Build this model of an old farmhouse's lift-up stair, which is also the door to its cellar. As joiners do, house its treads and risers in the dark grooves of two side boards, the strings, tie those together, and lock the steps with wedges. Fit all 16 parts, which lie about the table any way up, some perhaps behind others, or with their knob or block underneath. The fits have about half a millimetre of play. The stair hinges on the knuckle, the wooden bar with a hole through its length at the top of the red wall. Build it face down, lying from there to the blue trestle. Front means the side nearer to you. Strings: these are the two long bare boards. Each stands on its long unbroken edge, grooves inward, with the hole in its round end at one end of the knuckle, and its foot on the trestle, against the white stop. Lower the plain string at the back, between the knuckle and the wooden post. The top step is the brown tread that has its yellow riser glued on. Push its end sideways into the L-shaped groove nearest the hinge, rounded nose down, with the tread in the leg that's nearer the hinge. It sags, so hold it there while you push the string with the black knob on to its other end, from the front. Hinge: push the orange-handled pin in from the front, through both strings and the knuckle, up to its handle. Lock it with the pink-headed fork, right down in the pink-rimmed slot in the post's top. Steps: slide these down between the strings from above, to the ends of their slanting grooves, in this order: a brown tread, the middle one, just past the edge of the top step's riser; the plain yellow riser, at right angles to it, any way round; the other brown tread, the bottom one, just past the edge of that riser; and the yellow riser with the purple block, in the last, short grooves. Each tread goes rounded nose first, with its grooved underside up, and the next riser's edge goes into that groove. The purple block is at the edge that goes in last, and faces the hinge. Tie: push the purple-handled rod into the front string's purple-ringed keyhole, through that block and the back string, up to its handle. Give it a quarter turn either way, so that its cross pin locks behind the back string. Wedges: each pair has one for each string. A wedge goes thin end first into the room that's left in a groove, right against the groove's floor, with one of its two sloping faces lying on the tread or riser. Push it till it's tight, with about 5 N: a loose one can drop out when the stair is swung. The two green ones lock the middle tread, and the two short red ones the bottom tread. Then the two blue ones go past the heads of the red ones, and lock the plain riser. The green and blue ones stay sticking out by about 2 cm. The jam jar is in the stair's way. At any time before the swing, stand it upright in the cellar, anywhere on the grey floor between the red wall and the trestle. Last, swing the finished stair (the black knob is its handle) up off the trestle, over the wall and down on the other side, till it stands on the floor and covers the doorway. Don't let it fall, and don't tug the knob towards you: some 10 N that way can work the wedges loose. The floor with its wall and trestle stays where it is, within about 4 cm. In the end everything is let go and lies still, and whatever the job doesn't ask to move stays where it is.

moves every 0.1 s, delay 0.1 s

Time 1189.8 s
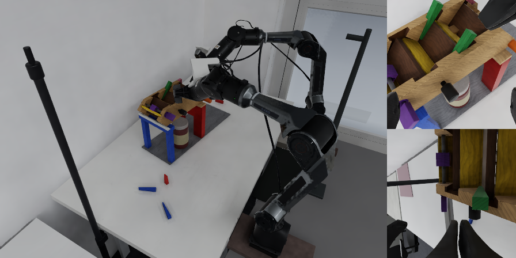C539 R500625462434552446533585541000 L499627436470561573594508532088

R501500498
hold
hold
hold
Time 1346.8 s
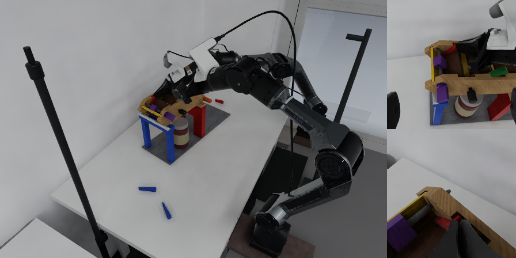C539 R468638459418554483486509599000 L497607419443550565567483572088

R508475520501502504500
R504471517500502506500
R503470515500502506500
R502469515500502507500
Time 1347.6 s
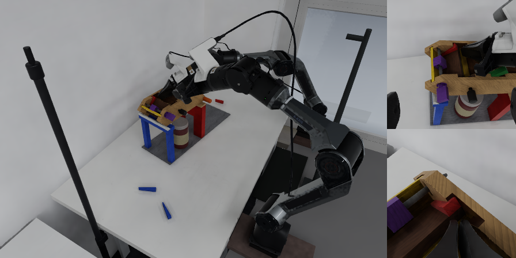C539 R470640461420557483485509598000 L497607419443550565567483572088

R501469515500502507500
R501469515500502507500
R501469515500503507500
R501469515499503507500
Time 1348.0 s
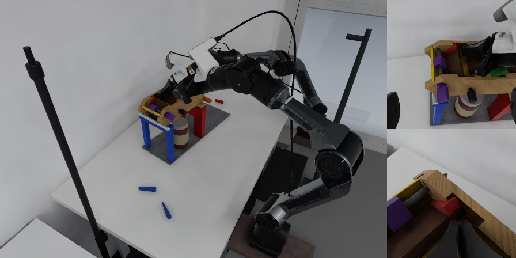C539 R470640461420557483485508598000 L497607419443550565567483572088

R501469515499503507500
R501469515499503507500
R501469515500503507500
R501469515500503507500
R501469515500503507500
R501469515499502507500
R501469515500502507500
R501469515500502507500
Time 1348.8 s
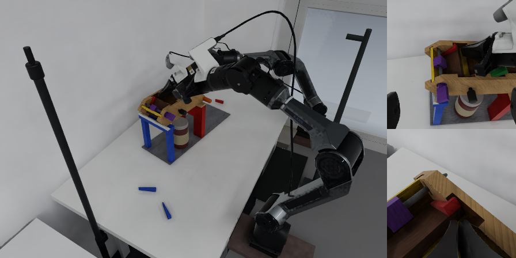C539 R470640461420557483485509598000 L497607419443550565567483572088

R501469515500503507500
R501469515500503507500
R501469515500503507500
R501469515500503507500
R501469515500503507500
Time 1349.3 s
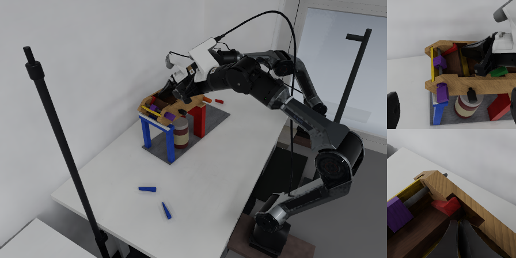C539 R470640461420557482485509598000 L497607419443550565567483572088

R501469515500503507500
R501469515500502507500
R501469515500502507500
R501473513500502506500
R500477511500502506500
R500479510500502505500
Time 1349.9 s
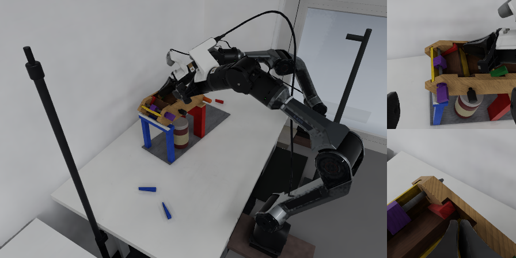C539 R470638462419556483485509599000 L497607419443550565567483572088

R500479509500502505500
R500479509500502505500
R500479510500502505500
R500479509500501505500
R500479509500501505500
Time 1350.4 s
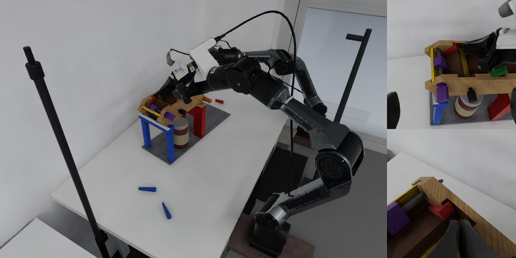C539 R470638462419556483486509599000 L497607419443550565567483572088

R500479509500501505500
R500479509500501505500
R500479509500502505500
R500479509500502505500
R500500500500500500500
hold
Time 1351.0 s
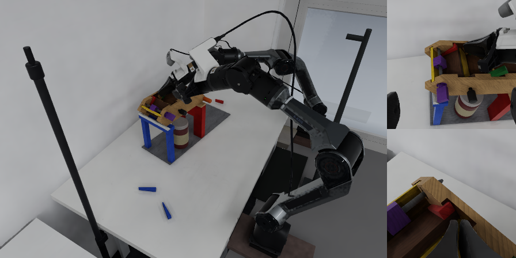C539 R470638462419556483486509599000 L497607419443550565567483572088

R500498501
R500496503
R500494503
R500494504
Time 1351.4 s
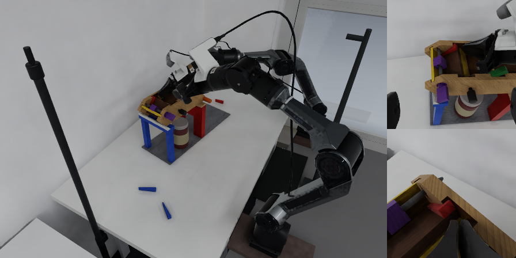C539 R470639462419557483486509599000 L497607419443550565567483572088

R500494504
R500493504
R500493504
R500493504
R501493504
R501493503
R501493503
R501493503
R501493502
R501493502
R501493502
R501493503
R500493503
R500492503
R501492502
R501492502
R500492502
R500492502
R501492502
R501492502
R500492502
R500492503
R500492503
R501492502
R500494501
R500498501500500500500
R500500501
hold
R500498502
R500497502
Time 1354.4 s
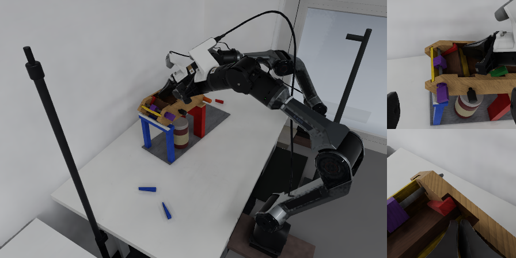C539 R470640462420557483486509599000 L497607419443550565567483572088

R500497502
R500497502
R500497502
R500496502
R500497502
R500497502
R500496502
R500496502
R500496503
R500496503
R500496502
R504491500 L502508501499503499500
R508486498 L504517502497506497500
R513477495 L507528503496510496500
R518468493 L510535503496512495500
R522460502503501503532 L513536503497513495500
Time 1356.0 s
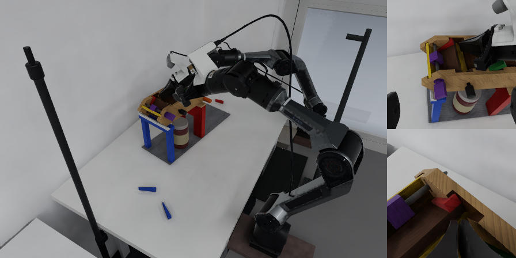C539 R473638460421558483486510599000 L498612420449553568572483567088

R523455514506503506532 L515533503499513495500
R520460519507503506523 L514526503500511495500
R520463525508504507500 L513522504502510496500
R520465529509504507500 L513520504503510496500
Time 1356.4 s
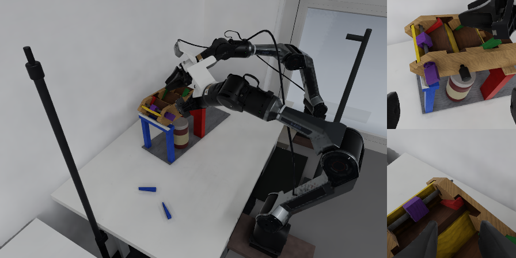C539 R479626461418555487486503599032 L501620419457554572578482559088

R521465533510505508500 L514520504504510496500
R520470540510506507500 L513517504506510497500
R520477544510507506500 L513515505507510497500
R518485544509507504500 L513513505507509497500
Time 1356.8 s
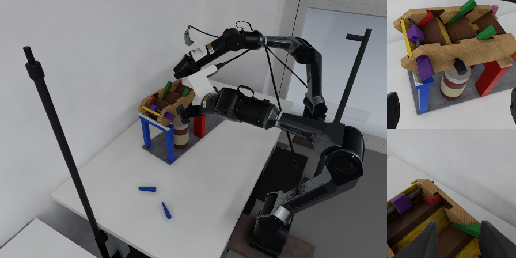C539 R487619470415552495490493599032 L501625419462550577583481553088

R511490533507505504500 L513509506506508497500
R507497528505504502500 L513507505506507497500
R504503524504504500500 L512505505506507497500
R503506524503504499500 L512505505506506496500
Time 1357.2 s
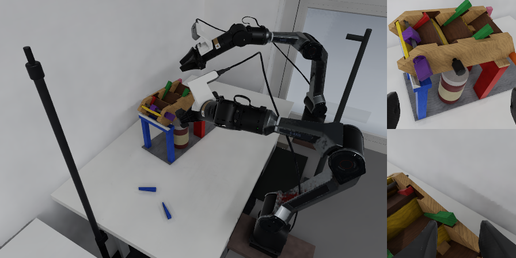C539 R490618478415552501494489599032 L501627419463547580584481550088

R503506523503504500500 L513504506506506496500
R502504521503503500500 L514504506506506495500
R502502518503503501500 L513503506505506495500
R501501517503502501500 L513503506505506495500
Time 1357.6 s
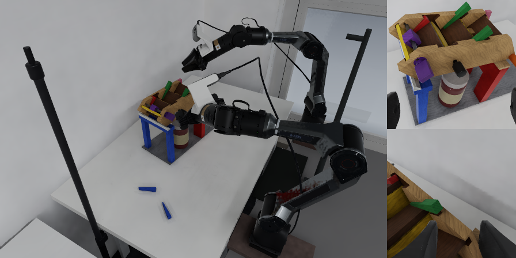C539 R492621483416555504497488599032 L500627419462543582585481549088

R501501516502502501500 L514503506505506495500
R500500516502502501500 L515504507505507495500
R500500515502502501500 L515503507505507495500
R500499512 L515503507505507495500
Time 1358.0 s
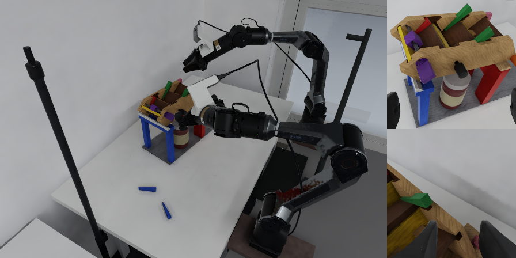C539 R492623485417555505498487599032 L500628418462542583585482549088

R500498510 L515503507504507494500
R499497508 L516502508504507494500
R498497507 L516502508504507493500
R498496507 L516502508504507493500
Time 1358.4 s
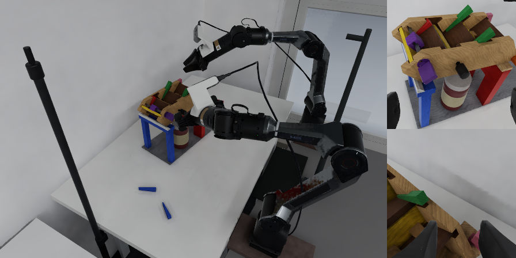C539 R493623486417555506498486599032 L500628418462541583586482549088

R498497507 L517502508504507493500
R498497507 L517502509504507494500
R499496507 L516502509504507493500
R498497507 L516502508504507493500
R498497507 L516502508504506494500
R498497507 L516502508504507494500
R498497507 L516502508504507493500
R498497507 L515502508504506493500
R499497507 L516502509504507493500
R499498505 L516502509504507493500
R500499503 L515502508504506494500
L516502508504506493500
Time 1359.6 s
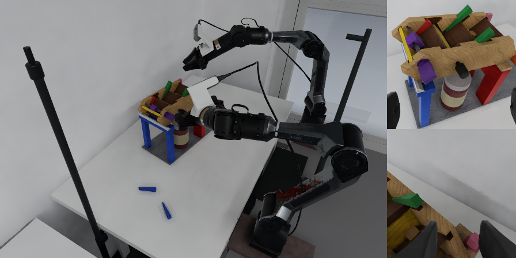C539 R492622487416554507499486599032 L500628418462541583586482548088

L515502508504506493500
L515502508504506493500
L515502508504506494500
L515502508504506494500
L515502508504506494500
L515502508504506493500
L515502508504506493500
L515502508504506493500
L515502508504506494500
L515502508504506494500
L514502507503506494500
L514502507503506495500
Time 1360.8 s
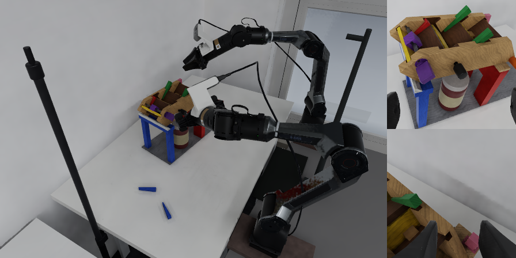C539 R492622488416554507499486599032 L500628418462540583585480548088

L513502507503506495500
L513502506502506495500
L513502506502506495500
L512502506502505495500
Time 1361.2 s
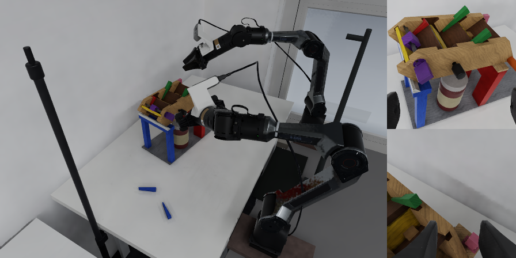C539 R492622488416554507499486599032 L501628419463540584586480547088

L512502506502505495500
L511502506502505496500
L511502506502505496500
L511501506502505496500
L511502506502505496500
L511502506502505495500
L511502506502505496500
L511502506502505496500
L511502506502505496500
L511502506502505495500
L511502506502505495500
L510502505502504496500
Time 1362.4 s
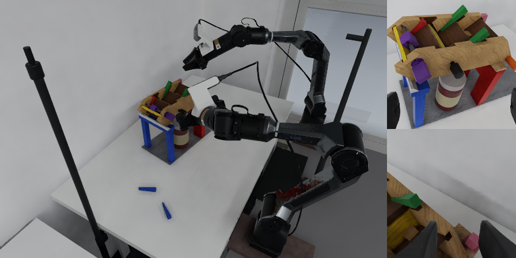C539 R492622488416554507499486599032 L501628419464540584586479547088

L509501505502504496500
L509501505502504496500
L509501505502504496500
L509501504502504497500
L508501504502504497500
L506502504501503497500
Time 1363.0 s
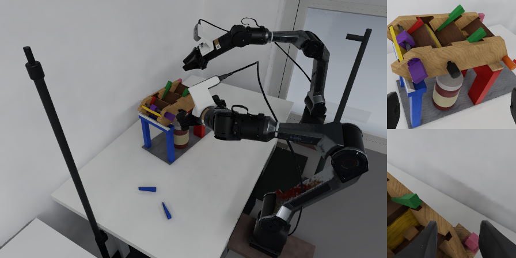C539 R492622488416554507499486599032 L502628419466540585586478545088

L505502503501502498500
L504502502501502498500
R503511510500502497500 L503502501503502499500
R507521521499505494500 L501502499506501501500
R509529529499506492500 L500502498508501503500
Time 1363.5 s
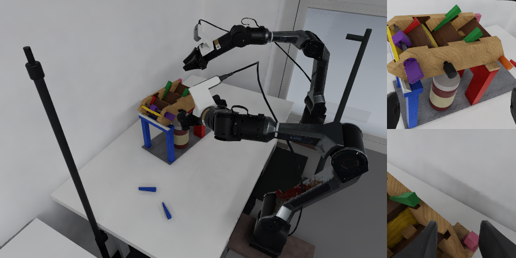C539 R493624490418556509501486599032 L502628419466538586587477544088

R511533530498506492500 L499500498508501503500
R513533529497506492500 L499497498508501504500
R514533528497506492500 L499496498507500504500
R515532527497506492500 L502497499505501502500
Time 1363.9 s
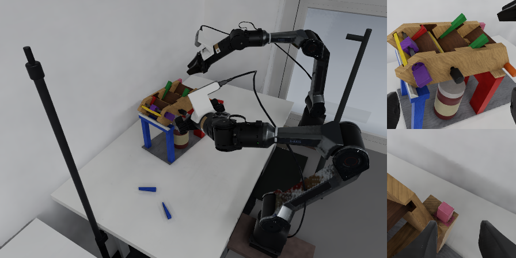C539 R497635501424563514507486599032 L500629418462531587587478545088

R516532526496506492500 L504498501504502501500
R517533526496507492500 L505498502503502500500
R519533525495507491500 L505498502502503499500
R521534524495507491500 L505498502502503499500
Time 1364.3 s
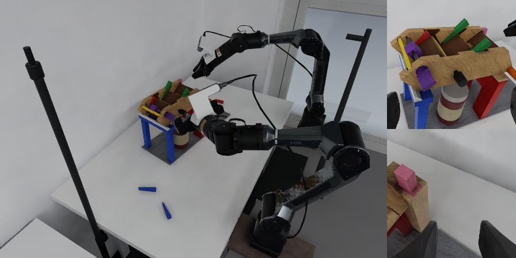C539 R503644510430570518513488598032 L499628418461529587587479545088

R522534523495507491500 L506498502502503499500
R524535522495507491500 L506498503502503499500
R525534521494507491500 L507498503502503499500
R526534521494507491500 L507498503502503499500
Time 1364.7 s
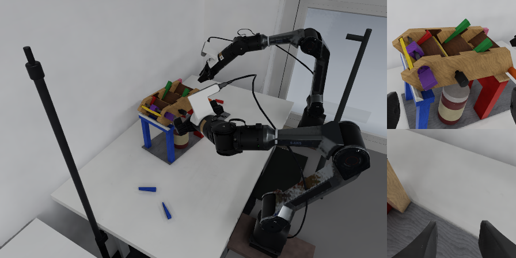C539 R510654519438576520520490598032 L499628418461529587586479546088

R528534519494507491500 L506498503502503499500
R530535518493507491500 L506498503502503499500
R531536517493507491500 L506498503502503499500
R522526510494505493500 L506498503502503499500
